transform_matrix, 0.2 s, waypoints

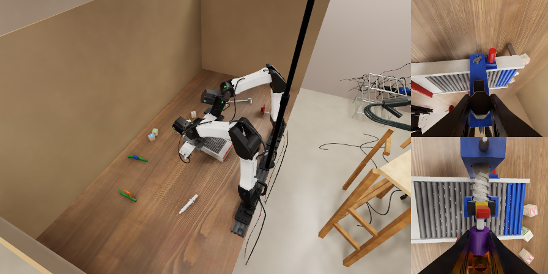R 343 -28 145, 27 24 -93, 96 -5 26, 21. L 353 103 142, 20 -53 -82, 96 -6 27, 22. Camera -65 832 1046, 31 -62 -72, -90 -44 0
right matrix: -0.013 0.964 0.266 0.343 0.968 -0.054 0.244 -0.028 0.249 0.261 -0.933 0.145; gripper: 0.021
left matrix: 0.193 0.960 0.204 0.353 0.845 -0.057 -0.532 0.103 -0.499 0.275 -0.822 0.142; gripper: 0.022

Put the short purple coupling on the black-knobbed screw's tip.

right matrix: -0.010 0.962 0.271 0.345 0.965 -0.062 0.254 -0.022 0.261 0.264 -0.928 0.146; gripper: 0.000
left matrix: 0.193 0.960 0.204 0.353 0.845 -0.057 -0.532 0.103 -0.499 0.275 -0.822 0.143; gripper: 0.000
